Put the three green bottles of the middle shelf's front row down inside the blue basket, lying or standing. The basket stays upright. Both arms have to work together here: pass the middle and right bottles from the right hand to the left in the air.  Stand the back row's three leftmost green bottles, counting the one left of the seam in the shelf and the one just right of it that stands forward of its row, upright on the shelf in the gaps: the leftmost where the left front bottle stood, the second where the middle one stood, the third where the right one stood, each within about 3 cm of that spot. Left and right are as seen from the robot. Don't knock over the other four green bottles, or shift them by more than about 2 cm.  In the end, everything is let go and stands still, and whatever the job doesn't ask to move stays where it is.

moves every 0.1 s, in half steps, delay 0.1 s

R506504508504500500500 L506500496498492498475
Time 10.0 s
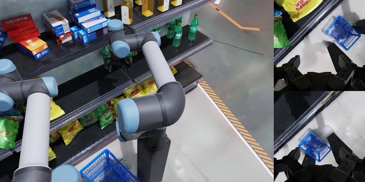C548 R472715481499600498600501494085 L374711407499600500600501491085

R515510515508500500500 L510502493496484494475
R534524538518502497500 L521504485489462489478
R547534553526504497500 L529506478485446483493
R569550580540504494500 L535506476483432479500
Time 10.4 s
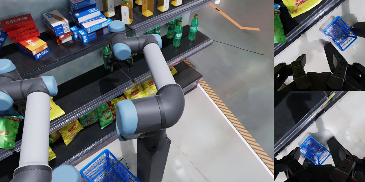C548 R475717485500600506600501493085 L377711406504600496600496505060

R579556594548504493500 L535506476483428477500
R586560607552506491500 L533506480481428477500
R584558611552506493500 L531506482479428477500
R578554608548506493500 L527506488479428477500
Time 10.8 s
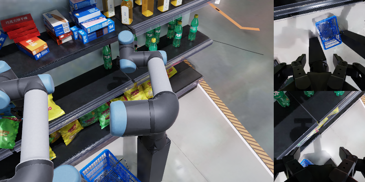C548 R489726503504594535599499490085 L382712402521597491586486548060

R576552604546504493500 L526506491481426477500
R566548596542506494500 L522508495481426477500
R563546593540504494500 L520508497481428477500
R555542589538504494500 L516510503481428475500
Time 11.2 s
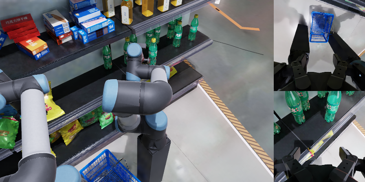C548 R502733523510579561599499486085 L387713401539592494553483583060

R555540589536504494500 L516508505481428475500
R551538591536504496500 L513510509479426475500
R553538593536504496500 L511510511479428477500
R549534589536504496500 L507510512483436479500
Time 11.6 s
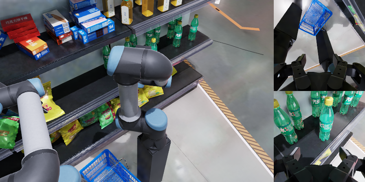C548 R512739540514561578599499483085 L389714402553585504509490599060

R545530588534504496500 L505508512485446483500
R536524572528502496500 L502506508489462489500
R529520560524502497500 L500506506492474492500
R520514537514502497500 L502504500496488496500
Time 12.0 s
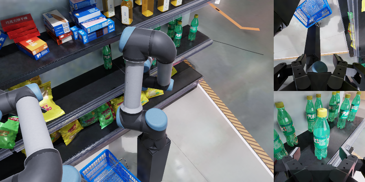C548 R520743555517543589598500481085 L390715404558580515477499597060

R514510527510502499500 L502504498
R507506510 L502504496
R502506504 L502504496
R500504498 L502504498
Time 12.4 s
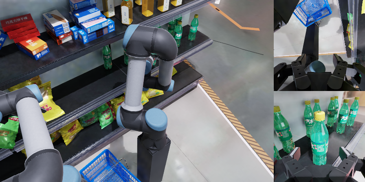C548 R522744560518537591598501480085 L390715404558580516473500596060

R500504498 L502504498
L502504498
L502504496
L502504496
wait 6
R503510510
R503518520
R508536544
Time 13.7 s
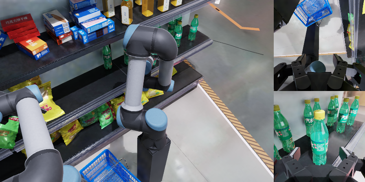C548 R522746561518537591598501480085 L390715404558580516473500596060

R511546559
R514546569
R514538567
R512528563
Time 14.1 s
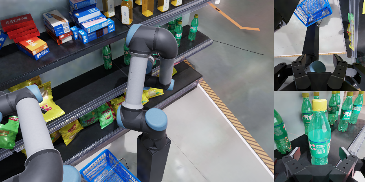C548 R525754570518538591598501480085 L390715404558580516473500596060

R512526563
R509518548
R506512536
R503504518500500498460
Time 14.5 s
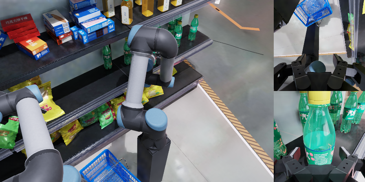C548 R527759580518538591598501480085 L390715404558580516473500596060

R501500512500500498460
R500496504500500500460
R498494504500500500460
R500486502500500500460
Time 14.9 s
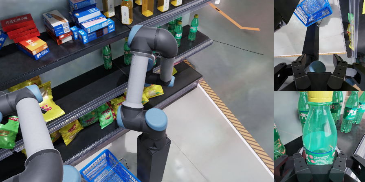C548 R527759582518538591598501480056 L390715404558580516473500596060

R500478502502500498460
R500464502502500500460
R498458502502500500460
R498460502
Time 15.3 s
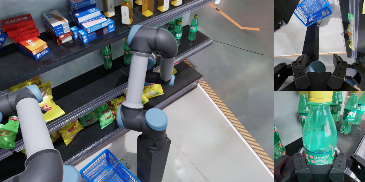C548 R527756582518538591598501480055 L390715404558580516473500596060

R500470500
R500484500
R500490500
R498494502
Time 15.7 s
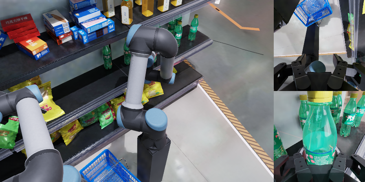C548 R527752582518538591598501480055 L390715404558580516473500596060

R498494502
R498494502
R500494500
R500494500
R500494500
R500494502
R500494502
R500496502
R500496500
R500496500
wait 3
R492498492500492500490
R481498485500486500490
R458498462500468500490
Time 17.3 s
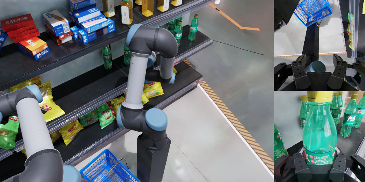C548 R526752581516538591598501482055 L390715404558580516473500596060

R441498445500454500490
R417498419500434500490
R405498407500424500490
R396498396500418500490
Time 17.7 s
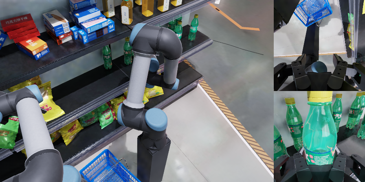C548 R514751571487538592599501514055 L390715404558580516473500596060

R396498396500418500490
R402498399502422500490
R409496407502428500490
R423496418502440500490
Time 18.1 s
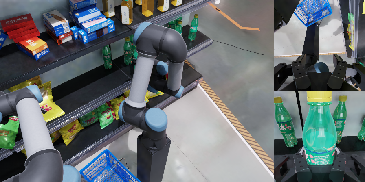C548 R496751552444538574580501560055 L390715404558580516473500596060

R432496428500450500490
R442498435500458500490
R446498437500460500490
R446498437502462500490
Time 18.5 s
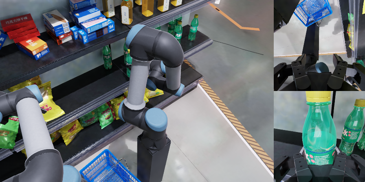C548 R484751539424538552557501582055 L390715404558580516473500596060

R444498435502462500490
R438498427502460500490
R433498420500456500490
R420498398500450500490
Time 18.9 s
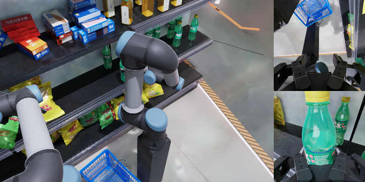C548 R473751527413538532535501594055 L390715404558580516473500596060

R409498383500444500490
R402498369502444500490
R402498365502446500490
R404498363502452500490
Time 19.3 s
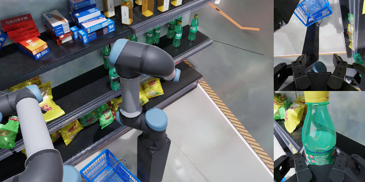C548 R457751505407538501502501600055 L390715404558580516473500596060

R406498361500454500490
R408500359500460500490
R410500357500464500490
R412502355500468500490
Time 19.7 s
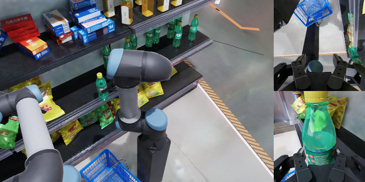C548 R440750480411538476474501597055 L390715404558580516473500596060

R414500355500472500490
R414502353498474500490
R414500353498476500490
R416500355498478500490
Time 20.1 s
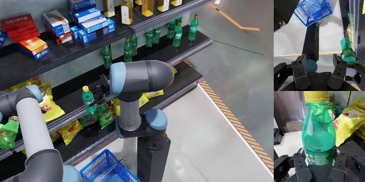C548 R424750454416538460457500590055 L390715404558580516473500596060

R416500355498478500490
R420502362498478500490
R424502368498478500490
R433502380498482500490
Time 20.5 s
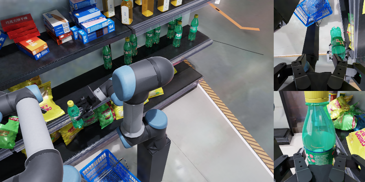C548 R409750429423538449445500583055 L390715404558580516473500596060

R437502385496482498490
R449504405496486498490
R456502422498488498490
R471502450500492500490
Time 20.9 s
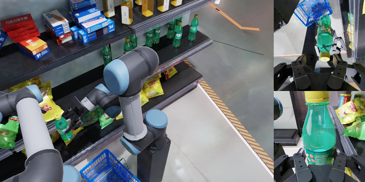C548 R398750410429538441436500577055 L390715404558580516473500596060

R480502467
R491502486
R496504494
hold
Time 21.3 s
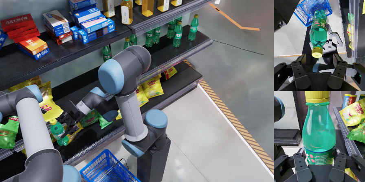C548 R395750404430537439434500575055 L390715404558580516473500596060

hold
hold
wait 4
L508510502
L516522501
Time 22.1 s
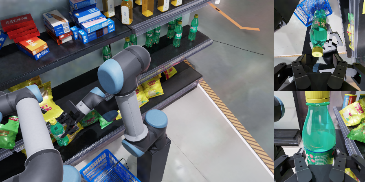C548 R395750404431538439434500575055 L390716404558580516473500596060

L528536500
L532542502
L534542504
L530538504
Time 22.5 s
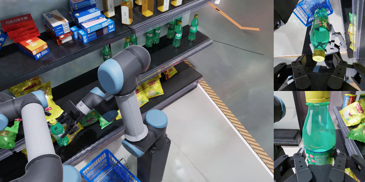C548 R395750404431538439434500575055 L394722404558580516473500596060

L524528505
L518522503
L510514503500502498460
L506508502500502498460
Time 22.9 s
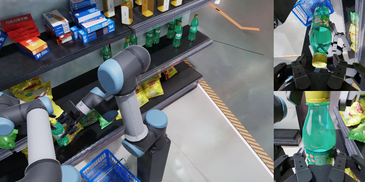C548 R395750404431538439434500575055 L398727405558580516473500596058

L502502502500502500460
L502500502500500500460
L502502500500500500470
L502502500500500500470
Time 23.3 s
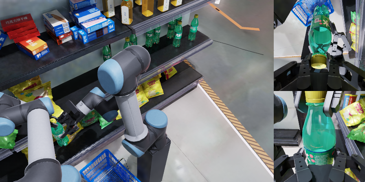C548 R395750404431538439434500575055 L399727405558580516474500597030

L502502500500500500470
hold
hold
hold
R502498502500500500530
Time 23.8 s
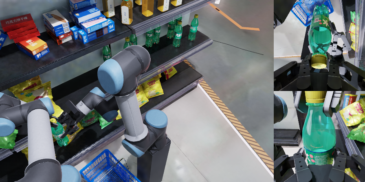C548 R395750404431538439434500575055 L399727405558580516474500597030

R502498502500500500530
R502498504500500500530
R504500504500500500523
R515500513500500500511
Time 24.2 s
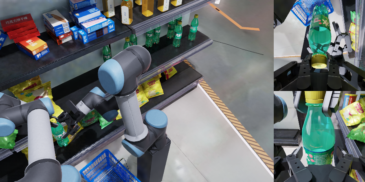C548 R395750404431538439434501575080 L399727405559579516474500596029

R523498519
R542498538
R555498549
R566496568500506502500
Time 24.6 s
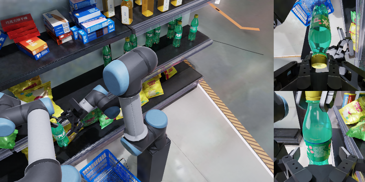C548 R400751409431538438434501575085 L399727405559579516474500597029

R566496576500510502500
R570496602500522502500 L504512502500502500490
R573498622500528500500 L510524501500504500490
R570496644500538500500 L524554507500510500490
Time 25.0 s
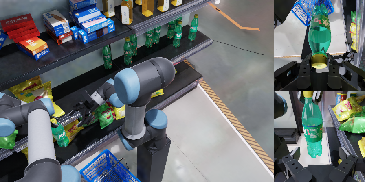C548 R412750425426537445441501580085 L399729405559579515474500597029

R566498648500542500500 L535576508500514500490
R565496653502544500500 L549610513500520500490
R565498651502544500500 L555628515500524500490
R565498651500544500500 L561642517500526500490
